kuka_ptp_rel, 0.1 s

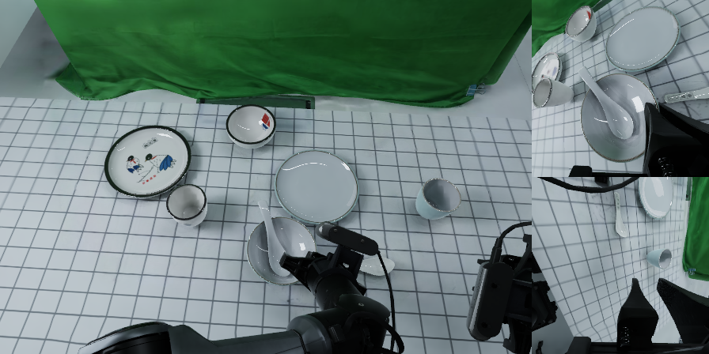R joints 13 57 -38 -4 41 -71, 231 -243 167, 48 11 -87, 87 -13 47, 34. L joints -68 114 -72 48 58 -78, 269 -7 62, 59 17 -79, -20 -92 -35, 7. Camera 85 63 676, 49 4 -87, 8 -100 0

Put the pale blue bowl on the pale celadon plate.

R: GRIP(34.3)
L: PTP_REL {A1 0.03, A2 0.03, A3 -0.10, A4 -0.02, A5 0.02, A6 0.08}
L: GRIP(0.0)
